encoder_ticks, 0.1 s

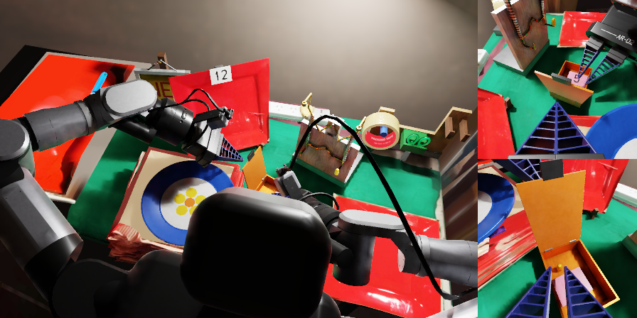R joints -74 -76 69 -148 -33 47 -25, 352 -15 56, 55 64 -54, 76 -65 0, 20. L joints -99 83 -93 -99 -18 -47 -12, 406 75 116, 7 -84 -54, -100 -9 0, 0. Camera -76 -40 843, 55 13 -83, 24 -97 0
1210,1181,2836,367,1672,2580,1759,20,919,2993,990,926,1842,1518,1914,0

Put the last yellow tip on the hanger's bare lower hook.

1191,1159,2852,394,1618,2508,1688,20,919,2993,990,926,1842,1518,1914,0
